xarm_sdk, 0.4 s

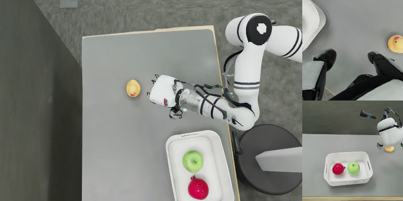R 435 22 160, 4 4 -100, 73 -68 1, 59, tips 24 28 157, 22 111 166, 3 66 88, -17 69 81, -37 69 77. Camera 495 216 961, -2 -27 -96, -100 9 0
arm.set_servo_cartesian([434.9, 21.5, 160.1, 179.7, -3.2, 47.1])
arm.set_gripper_position(531)
arm.move_thumb(24.3, 27.7, 157.1)
arm.move_index(21.7, 111.4, 165.6)
arm.move_middle(2.8, 66.1, 87.8)
arm.move_ring(-16.6, 68.7, 81.5)
arm.move_little(-36.5, 69.3, 76.8)

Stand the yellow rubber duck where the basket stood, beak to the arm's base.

arm.set_servo_cartesian([468.5, -22.7, 160.4, 179.8, -3.9, 39.1])
arm.set_gripper_position(582)
arm.move_thumb(24.2, 28.3, 157.1)
arm.move_index(21.6, 110.8, 165.5)
